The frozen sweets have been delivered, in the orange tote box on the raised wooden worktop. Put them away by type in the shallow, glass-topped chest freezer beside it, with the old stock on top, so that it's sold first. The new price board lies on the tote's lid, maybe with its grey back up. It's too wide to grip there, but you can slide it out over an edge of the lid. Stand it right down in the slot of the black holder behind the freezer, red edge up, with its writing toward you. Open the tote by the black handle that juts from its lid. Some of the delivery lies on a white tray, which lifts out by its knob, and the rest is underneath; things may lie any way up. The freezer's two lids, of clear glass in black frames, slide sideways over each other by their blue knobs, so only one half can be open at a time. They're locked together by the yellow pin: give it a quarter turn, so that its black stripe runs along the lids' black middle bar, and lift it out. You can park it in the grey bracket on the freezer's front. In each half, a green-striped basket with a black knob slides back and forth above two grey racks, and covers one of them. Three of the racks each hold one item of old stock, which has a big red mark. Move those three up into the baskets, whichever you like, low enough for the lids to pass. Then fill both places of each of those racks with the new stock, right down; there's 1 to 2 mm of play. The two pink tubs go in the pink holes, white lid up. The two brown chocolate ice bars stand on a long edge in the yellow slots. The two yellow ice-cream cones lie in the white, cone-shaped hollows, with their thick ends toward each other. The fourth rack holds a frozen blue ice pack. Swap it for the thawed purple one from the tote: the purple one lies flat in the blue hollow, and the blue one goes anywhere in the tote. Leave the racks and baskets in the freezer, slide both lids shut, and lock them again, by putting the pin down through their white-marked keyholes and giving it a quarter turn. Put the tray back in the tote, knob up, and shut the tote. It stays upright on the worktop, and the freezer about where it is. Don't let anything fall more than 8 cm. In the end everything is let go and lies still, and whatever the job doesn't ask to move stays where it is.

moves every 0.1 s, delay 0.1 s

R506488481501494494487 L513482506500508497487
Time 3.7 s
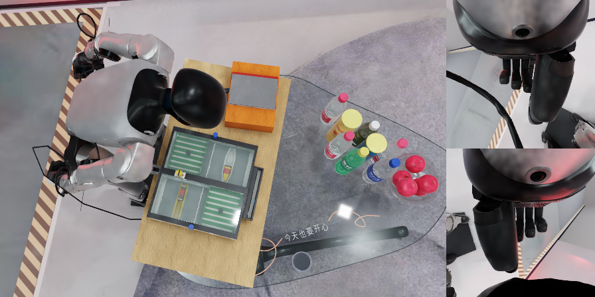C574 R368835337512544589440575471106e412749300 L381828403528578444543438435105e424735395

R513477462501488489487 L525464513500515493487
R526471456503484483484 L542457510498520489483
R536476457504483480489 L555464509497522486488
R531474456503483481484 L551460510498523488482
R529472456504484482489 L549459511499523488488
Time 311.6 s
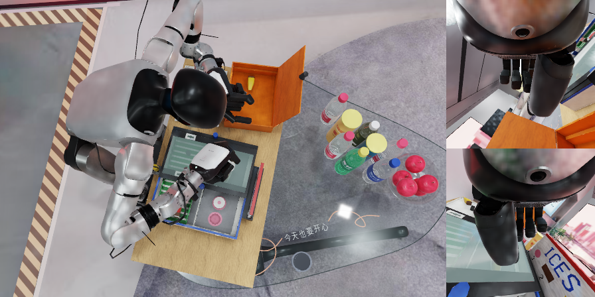C574 R506795320542591497536486592055e437744264 L520771357568568473512526596054e479728415

R501496500505507510500 L464498497490499512500
R500497500505507510500 L464496496489499512500
R501496500505508512500 L459496496488500514500
R502496500504507510500 L462497495489500513500e481500506
R501496501505507511500 L462496495488499513500e478501506
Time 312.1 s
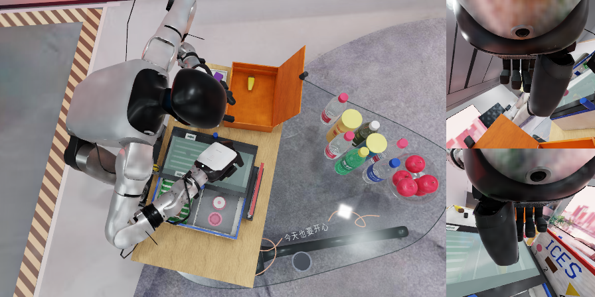C574 R506793320526597500549487586055e440745264 L505769357557575465502541591054e474728416

R500496500506508512500 L459493492486500513500
R502495500505507510500 L466491491488501510500
R502496499505507510500 L464495493489500513500
R503497498505508511500 L457497492488500515500
R502498498505507509500 L460498493489500515500e475500503
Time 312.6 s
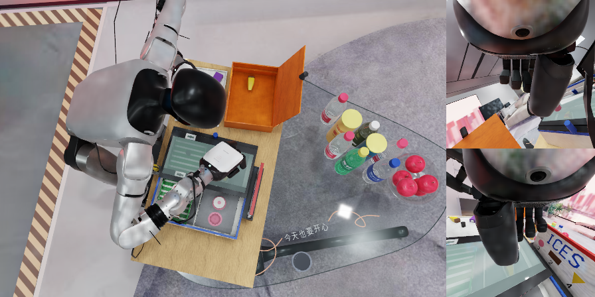C574 R506792321510599506559489580055e442746264 L493766356547575454494555583054e466729418

R503499497503505505500 L461500488490502516500e476499502
R503499497 L459500481490504516500
R504498497 L463500480491504514500
R504498497 L463504476494505515500
R505498497 L462508472496507518500
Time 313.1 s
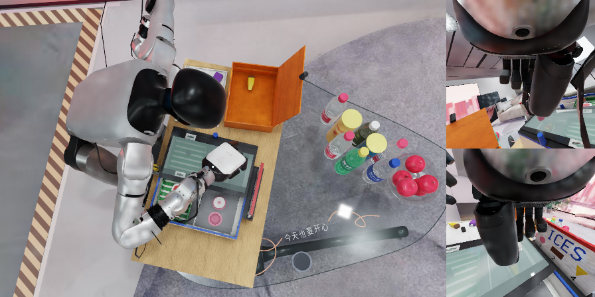C574 R506792321505599509562490577055e443746264 L482768351533577446485561578054e459731418

R504499498 L462508469496508518500
R502499499 L463509467497510517500
L464510464497510517500
L465510463498511517500
L465510463498511517500
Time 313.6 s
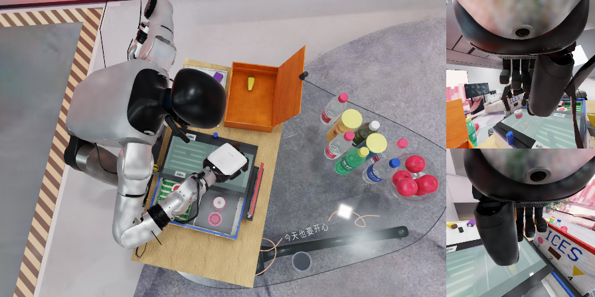C574 R507792320506599509563490577054e443746264 L473775338511581443483558580054e458736415

L464508462498511518500
L464508462498510517500
L464507462497511517500
L463508462498511517500
L462509464499512518500
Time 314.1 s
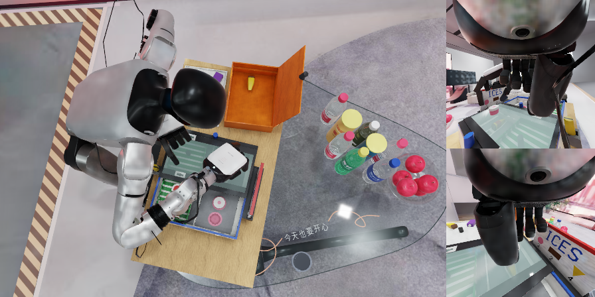C574 R507792321506599509563490577054e443746264 L466781323489582444484555582054e458745410

L462509465499511518500
L462508464498512518500
L463509466499511518500
Re498505503 L462509466499512517500
Re498505503 L462508466499511517500
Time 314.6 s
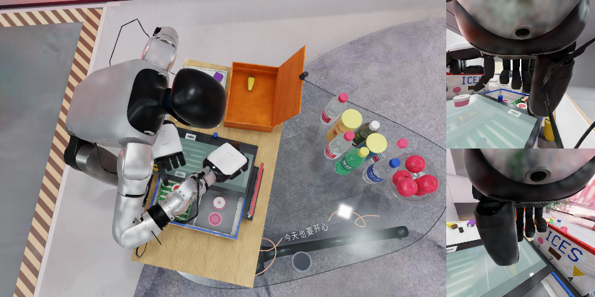C574 R506792321506599509563490577054e443747264 L458789309466578448485550585054e461754402

L464507468499511516500
R500502497 L470503479499508513500
R500501498 L472499482498507511500e494508486
R501501499 L473497482498507510500
L474496480497507509500
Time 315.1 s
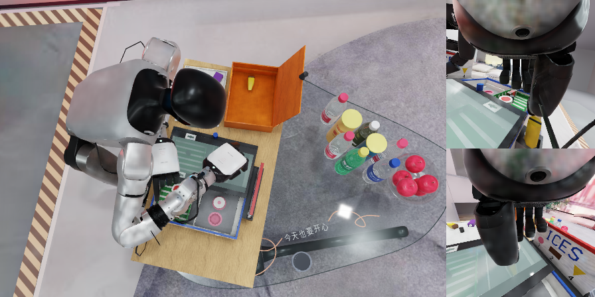C574 R506792321505599509563490577054e443747265 L451795299451573453485546588054e462759394

L475494483497506509500
L477494487497505508500
L478492488497505507500
L479490488497505506500
L479489487496505506500
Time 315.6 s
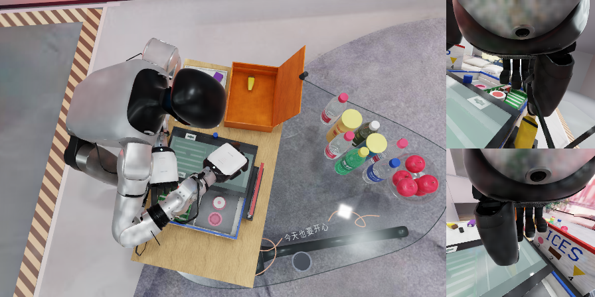C574 R506792321505599509563490577054e443747265 L449798295444571456486544589054e462761389

L479490488496505506500
L479490489496505506500
L481487491496504505500
L482485492495503504500
L483484493495502504500
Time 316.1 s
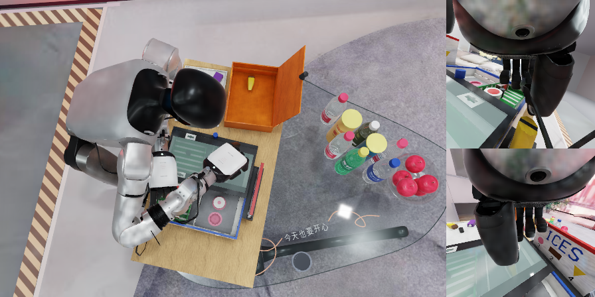C574 R506792321505599509563490577054e443747265 L448800293441569458487543589054e463762387

L483484493495502504500
L483484493495502504500
L483484493495503503500
L487487496497502502500
L490491497498502502500
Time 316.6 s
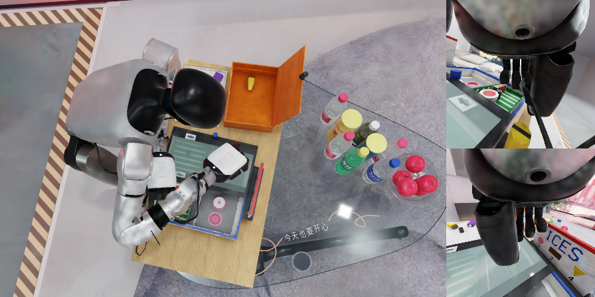C574 R506792321505599509563490577054e443747265 L445797292440567457487545588054e462762387

L494495498
L497500500
L498500500
hold
hold
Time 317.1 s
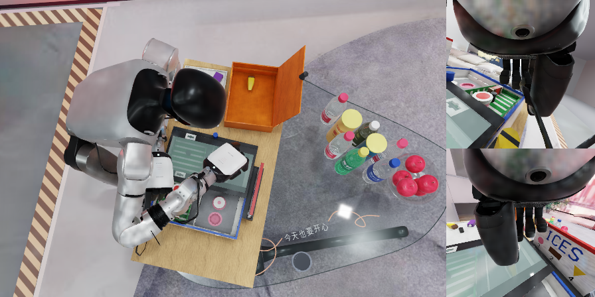C574 R506792321505599509563490577054e443747265 L444796291439566457487546588054e461762387

hold
hold
L511498507498493504500
L522496514497487509500
L531494517496482512500
L536492516496480512500
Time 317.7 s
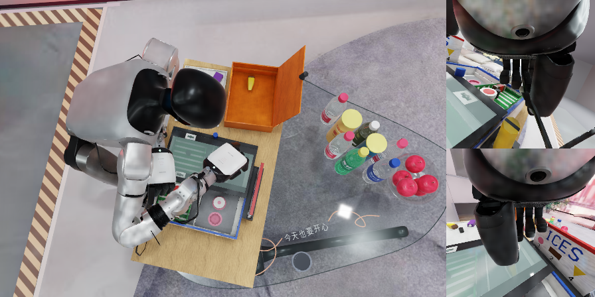C574 R506792321505599509563490577054e443747265 L448795296438560449474546585054e460761391

L537493519497480511500
L538493521497480511500
R500494499500502500500 L538494524498480508500
R501488499500505499500 L537494526499481506500
R502485499500505498500 L532496523500485503500
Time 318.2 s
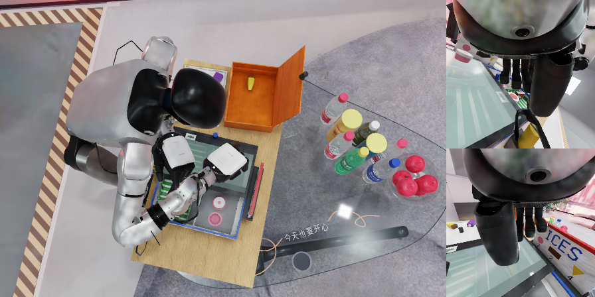C574 R507791320506600508565490576054e442748265 L462793306447548430444542572054e458756400

R503491498501508497507 L531497526502486500500
R503499496501510497507 L530499530504487497500
R504503496501512496500 L531498534505487496500
R503502497500508497500e487512513 L525500524504491496500
R501502499500508497506e486512515 L523499524505491495500
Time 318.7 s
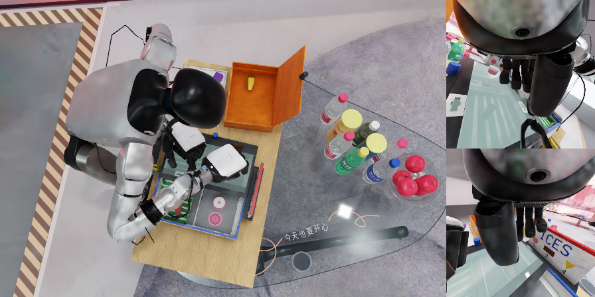C574 R508790319510599510575486565054e437751269 L473792317460551424432539562054e456749407

R500502500501509497506 L525501530507491493500
R499503500501511496505 L528500537509490491500
R499502500501507497505 L523499526506493492500
R498500502501507496506 L523499526506493492500
R497499504502509496506 L525500531507492491500
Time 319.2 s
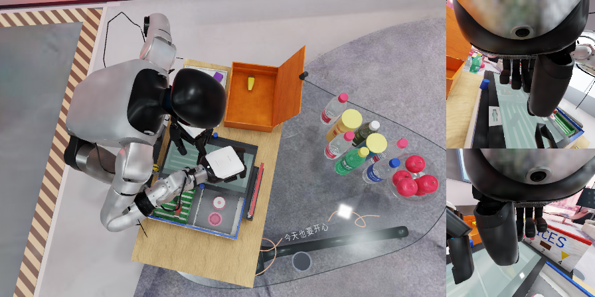C574 R508791318515598509582482554054e431755276 L481791328473559424427539556054e455744411

R496499505503510496505 L527501536509491491500e495483510
R498498505502507496505 L522500527507493493500e496487507
R498498505502505497505 L521499524506494493500
R497499506502505498505 L520498522505495492500
R496500505501504499505 L517500522505495494500
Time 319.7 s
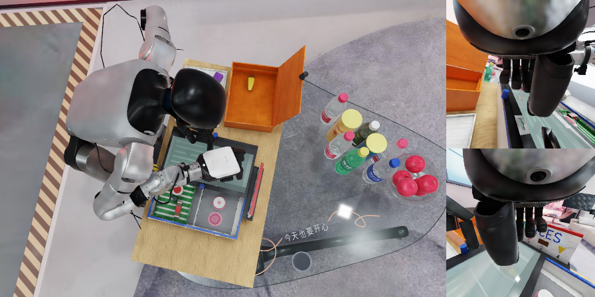C574 R508792319521597510588477542055e426757282 L488791339486567427424540551054e454739414

R496500505501503499505 L515500519505496494500
R496500505501502499505 L513500516505497495500
R496500506502502499505 L511500514505498495500
R496500506502502499505 L510501513504498496500
R496500506501501499505 L510501513504498496500
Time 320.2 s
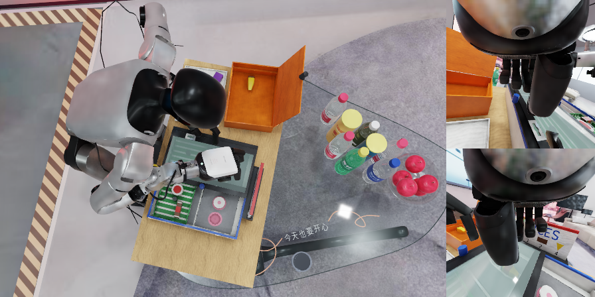C574 R508792319523597510590475536055e423757286 L491791344492570429423541549054e454737415

R496500505501501500505 L510501513504498496500
R497499506501501500505 L509501514504499496500
R497499506502501500505 L508501511504499496500
R496500506501500500505 L506501508503500497500
R496500505501499500505 L505501506503500497500
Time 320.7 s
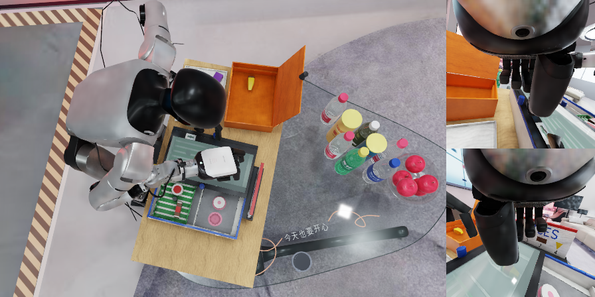C574 R507793319523597509591475534055e422757288 L493791346495571430422541547054e454736415

R498498505501499500505 L504501506503501498500
R499498503501500500505 L504501506503501498500
R499498502501500500505 L504500505502501498500
R500499501500500499505 L503501503
R500499500500500500505 L501501503
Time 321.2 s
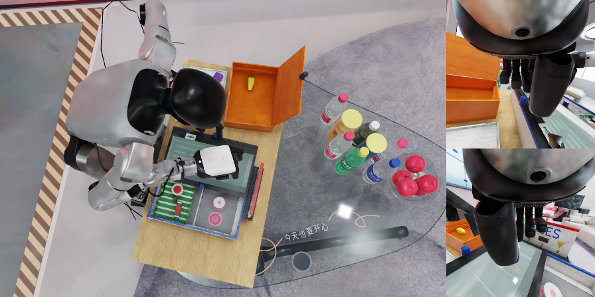C574 R507792320523597510590475535055e422757288 L494791347496572431423542548054e454736415

R500500500500500500505 L501501502
R500500500500500500505
R500500500500500500505
R500500500500500500505
R500507500498500504505
R500514500497500509505
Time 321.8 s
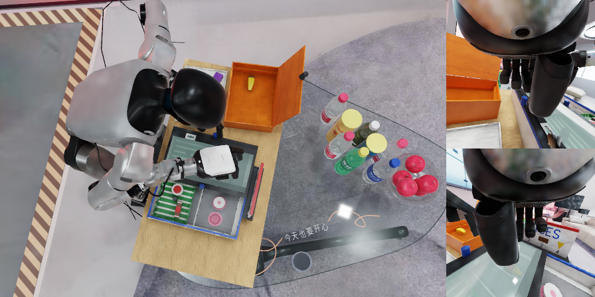C574 R507793320522597510591476535055e423758289 L494791348496573432423541549054e454735415

R500520500495500512505
R497523500494500514505
R497516501496499510505
R497509500498499505505
R497505500499499502460
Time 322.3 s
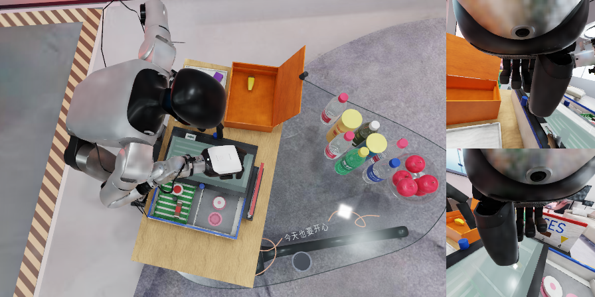C574 R507798320509599504593490536055e428762290 L494791348496573432423541549055e454735415

R498503500500500501460
R499502500500500501466
R499502500500500501470
R499502500500500501470
R499502500500500501470
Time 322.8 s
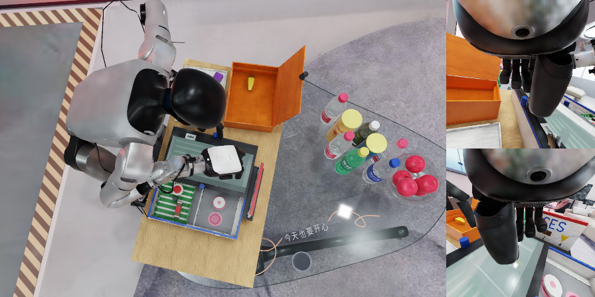C574 R507799320509600504593490536036e429762290 L494791348496573432423541549055e454736415

R499494497 L485502497498505499500
R500486493499501502490 L471503493496509499500
R500479491 L459504490494513499500
R503480495 L468504491495510500500
R502488483500502502490 L467504491495510500500
R502493471499503505490 L463504490494511500500
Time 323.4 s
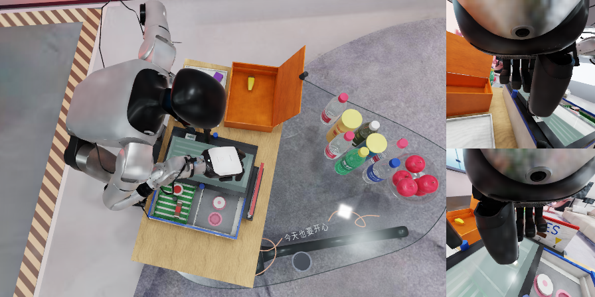C574 R506794317504600503594495535036e431762287 L484792345489569428432547556055e454736415

R503493461499504506490 L455505489493514500500
R504493473500504504490 L465504492495511501500
R501494472500506503490 L464504492496511502500
R499495467500508503490 L462503490495512502500
R497495458499509503490 L455504487494514501500
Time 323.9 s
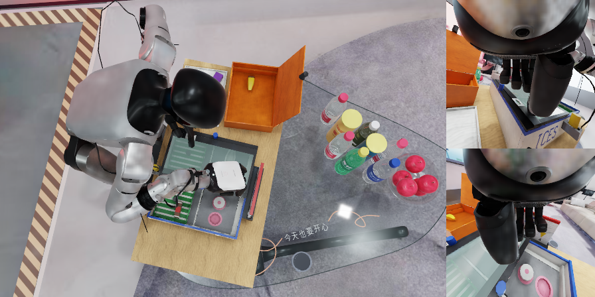C574 R505794303494600500595505530036e432758279 L471794341478564426443553562055e453740413

R493496458499511501490 L459504486496516501500
R488498458499514499490 L463503485498517502500
R487498458499515498490 L466504485499518503500
R488499459498515496490 L469503481501520503500
R488502461498515495490 L475501478502521502500e510505498
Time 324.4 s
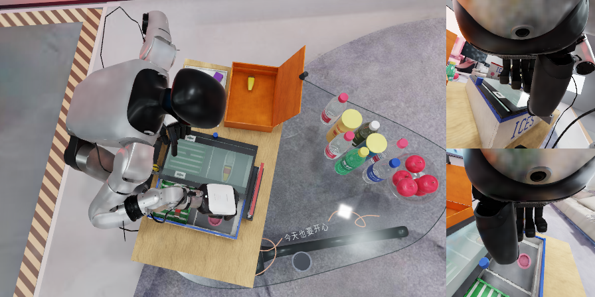C574 R497796287490599502599510512036e423751277 L460795334463561430460558572055e455743411

R492503471498511496490 L481498482501516502500e506502499
R499505481497505497490 L487495480501516501500
R503509489497502498490 L493496476503519500500
R501515492e499507509 L496492469503522500500
R502515493e500508509 L496492469504523501500
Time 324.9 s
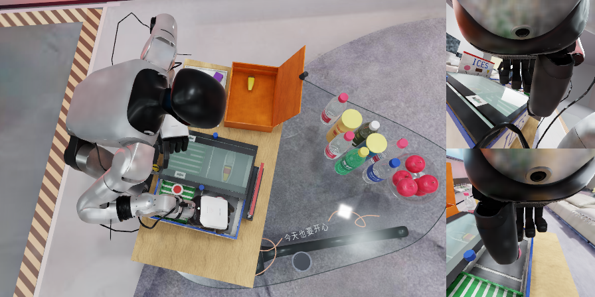C574 R495801281492600503600508502036e418749280 L457794323446565446485555582055e463746409

R502516494 L497492470505522502500
R501517494 L499492470506522502500
R501517494 L498490472505520503500
R501514494 L497490475504517503500
R502511495 L498492480503514503500
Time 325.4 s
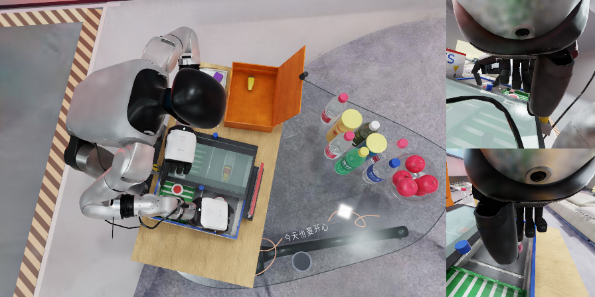C574 R495809281492600502600508502036e418751283 L458792310435570472514547587055e477751401

R502506495 L498495488503508503500
R502501494 L497495490502507503500
R502498494 L498494489501506502500
R502497494 L501493487501507502500
R502497494 L500493489501506502500
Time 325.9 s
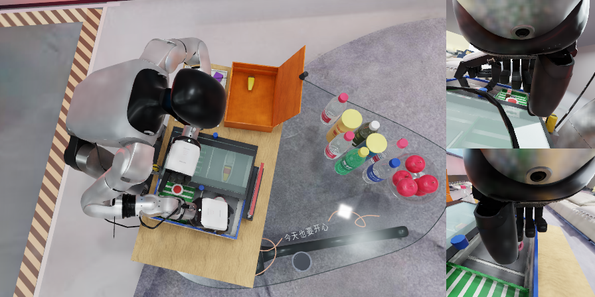C574 R495811281492600502600508502036e419752283 L459792306432572484525543587055e483753394

R502498494 L500493489500506502500
R501498495 L500492489500506502500
R501499496 L500491488500505502500
R500499498 L500492492500503503500
L500493494
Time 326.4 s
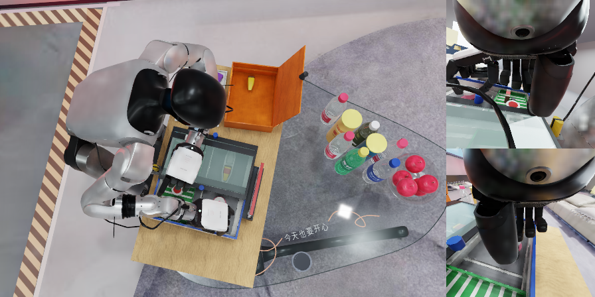C574 R495810280493600501600507502036e419752283 L459792303431572491533541585055e487754389

L500493495
L501492494
L501491493
L501490493
L501493495
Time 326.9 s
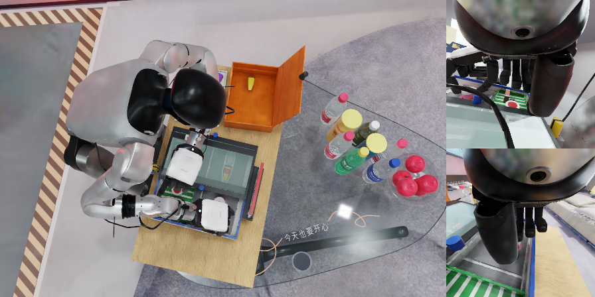C574 R495810280493600501600507502036e419752283 L458791302430571492532542585055e488754388

L501495497
L502497498
L501497498
hold
hold
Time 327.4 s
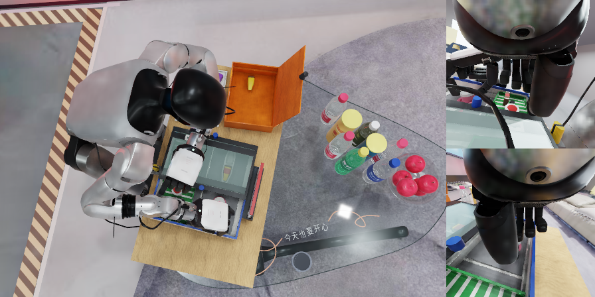C574 R495810280493600501600507502036e419752283 L459790302430570491532543585055e488754388

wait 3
R499500500505500499490
R498499499510501498490
R498502500509501498490
R500505501505501499490
R500507501
